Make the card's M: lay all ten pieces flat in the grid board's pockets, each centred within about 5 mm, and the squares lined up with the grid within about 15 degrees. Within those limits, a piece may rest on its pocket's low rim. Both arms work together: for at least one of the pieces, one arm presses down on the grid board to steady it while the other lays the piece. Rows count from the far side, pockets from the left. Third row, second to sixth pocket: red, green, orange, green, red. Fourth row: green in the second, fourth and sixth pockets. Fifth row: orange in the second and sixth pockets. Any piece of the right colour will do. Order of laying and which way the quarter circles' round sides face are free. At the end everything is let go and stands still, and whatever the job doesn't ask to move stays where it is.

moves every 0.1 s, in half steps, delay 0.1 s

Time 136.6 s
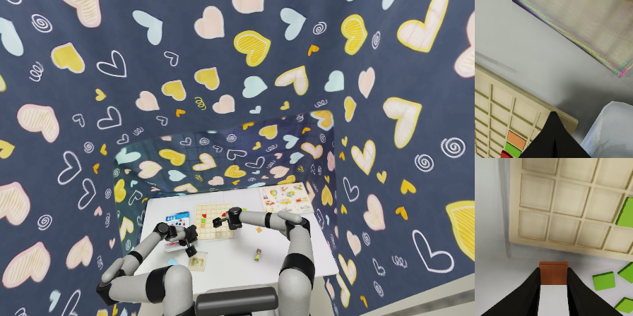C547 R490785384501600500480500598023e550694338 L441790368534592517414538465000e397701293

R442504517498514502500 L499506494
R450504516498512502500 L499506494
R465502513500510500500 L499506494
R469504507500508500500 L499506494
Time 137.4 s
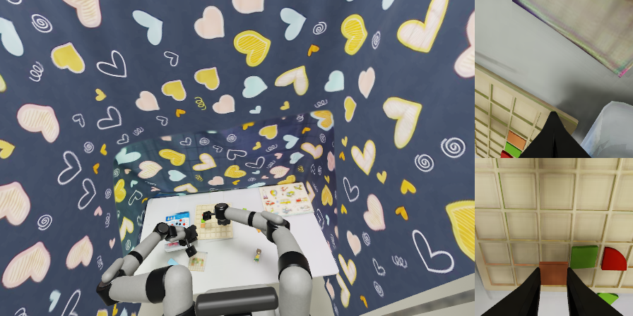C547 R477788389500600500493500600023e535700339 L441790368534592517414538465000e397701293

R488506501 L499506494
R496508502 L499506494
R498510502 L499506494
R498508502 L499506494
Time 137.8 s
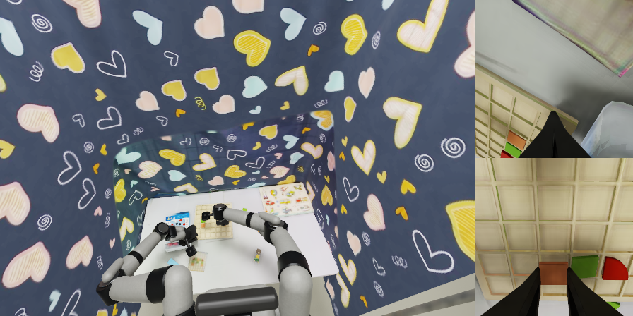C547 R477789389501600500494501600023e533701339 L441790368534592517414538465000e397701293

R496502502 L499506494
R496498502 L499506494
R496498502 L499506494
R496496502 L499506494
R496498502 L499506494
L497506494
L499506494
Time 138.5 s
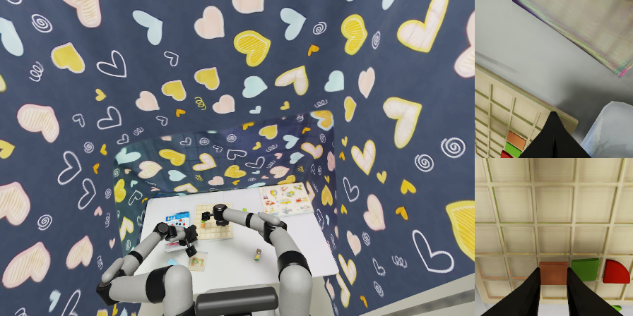C547 R476790389500600500494500600023e533701339 L441790368534592517414538465000e397701293

L499506494
L499506494
L499506494
L499506494
L499506494
L499506494
R502500500498500500514 L499506494
R500500500498500500509 L499506494
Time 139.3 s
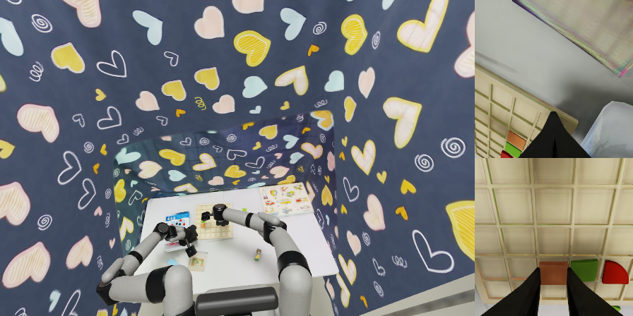C547 R476790390500600500494500600026e533701339 L441790368534592517414538465000e397701293

R500500500500500500505 L499506494
L499506494
L499506494
L499506494
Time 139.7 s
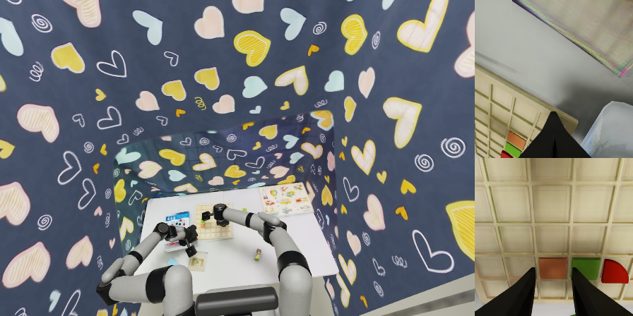C547 R477790390501600500494501600032e533701339 L441790368534592517414538465000e397701293

R500488498 L499506494
R500478500 L497506494
R520476498500496502500 L499506494
R549482496498492504500 L499506494
R573492496496490504500 L499506494
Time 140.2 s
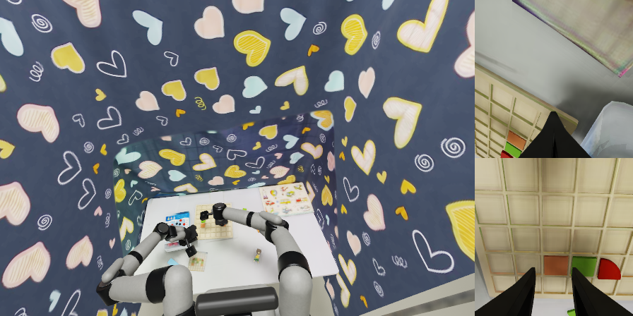C547 R476785388497600500489500599032e538699339 L441790368534592517414538465000e397701293

R581498495496488504500 L499506494
R575496493497486506504 L499506494
R571496490497486506500 L499506494
R573498492497486506505 L499506494
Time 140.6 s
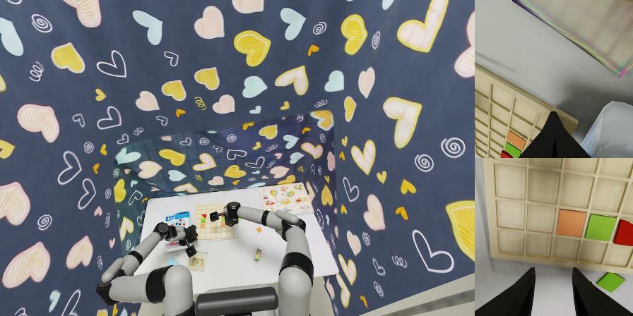C547 R491784387492600497477501597035e554695337 L441790368534592517414538465000e397701293

R573500492495486506500 L499506494
R573500490495488506500 L499506494
R571500488495488506500 L499506494
R569502488497486506500 L499506494
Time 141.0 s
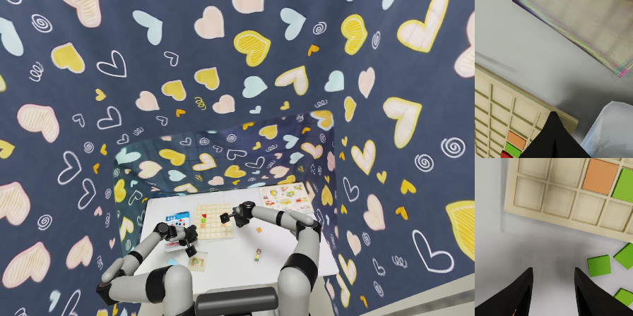C547 R501784385488599494468501595037e564692334 L441790368534592517414538465000e397701293

R571502488497486506500 L499506494
R571502490497486506500 L499506494
R571504490497486506500 L499506494
R567506492498488504500 L499506494
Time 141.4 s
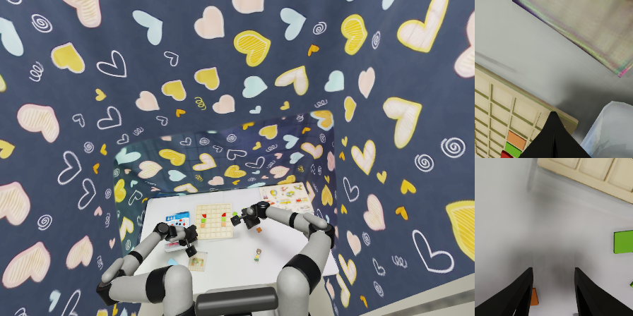C547 R513784383483598491457501590037e573689330 L441790368534592517414538465000e397701293

R559508491496490504500 L499506494
R547508492496492504500 L499506494
R541512494498494502500 L497506494
R536510497500496502500 L499506494
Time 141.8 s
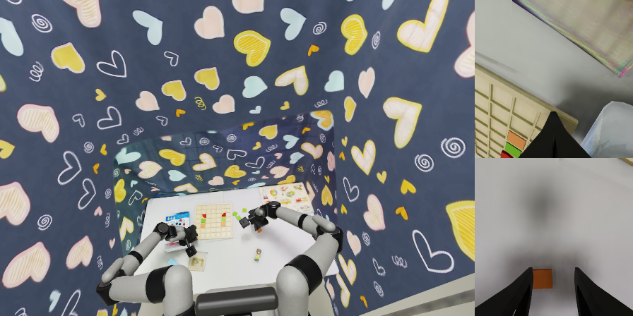C547 R521785381480597488450501586037e577688327 L441790368534592517414538465000e397701293

R528510496498496502500 L499506494
R526510498 L499506494
R522508500500498500500 L497506494
R516506499 L499506494
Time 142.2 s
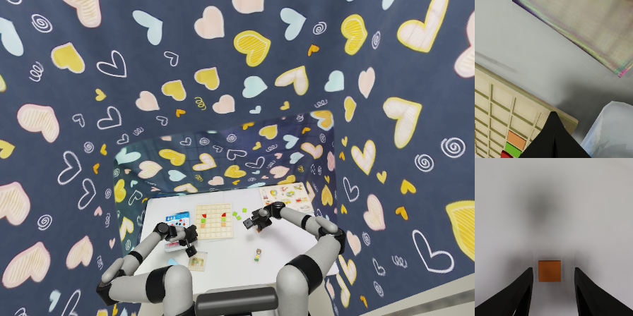C547 R523786381479597486447500585037e579688326 L441790368534592517414538465000e397701293

R514508501 L499506494
R510512501 L499506494
R508514499 L499506494
R506512499 L499506494
